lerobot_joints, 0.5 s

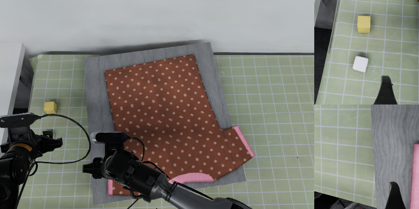R joints 65 125 -116 -2 65 59, 235 170 162, 14 33 -93, 12 -94 -32, 43. L joints 11 66 -51 -4 41 2, 304 345 236, 59 7 -81, 12 -99 1, 44. Camera 91 23 1005, 38 1 -93, 3 -100 0
{"right_j1.pos": 65.2, "right_j2.pos": 125.0, "right_j3.pos": -115.8, "right_j4.pos": -2.0, "right_j5.pos": 65.0, "right_j6.pos": 58.9, "right_grip.pos": 43, "left_j1.pos": 11.1, "left_j2.pos": 65.9, "left_j3.pos": -50.6, "left_j4.pos": -3.9, "left_j5.pos": 41.5, "left_j6.pos": 2.1, "left_grip.pos": 44}

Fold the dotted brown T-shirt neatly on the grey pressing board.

{"right_j1.pos": 66.8, "right_j2.pos": 127.8, "right_j3.pos": -119.4, "right_j4.pos": -2.5, "right_j5.pos": 67.9, "right_j6.pos": 61.2, "right_grip.pos": 44, "left_j1.pos": 11.7, "left_j2.pos": 63.8, "left_j3.pos": -48.5, "left_j4.pos": -2.4, "left_j5.pos": 41.0, "left_j6.pos": -0.6, "left_grip.pos": 44}
